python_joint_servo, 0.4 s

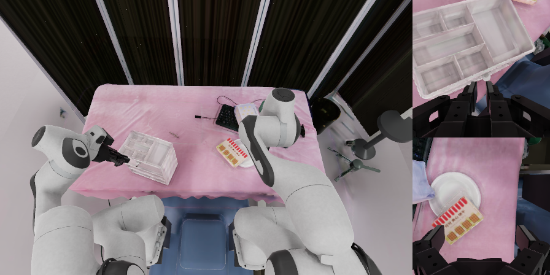R joints 1 -40 1 -154 0 113 46, 330 -245 309, -1 -1 -100, -100 0 1, 85. L joints 21 -55 20 -165 -13 105 31, 239 324 299, 17 -47 -87, -66 -71 25, 13. Camera -112 -8 1159, 48 -1 -88, 3 -100 2
right.servo_j([0.011, -0.703, 0.009, -2.690, -0.009, 1.980, 0.805])
right.gripper.move(0.085)
left.servo_j([0.366, -0.963, 0.348, -2.880, -0.231, 1.826, 0.536])
left.gripper.move(0.013)

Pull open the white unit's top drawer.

left.servo_j([0.487, -0.949, 0.462, -2.907, -0.266, 1.795, 0.457])
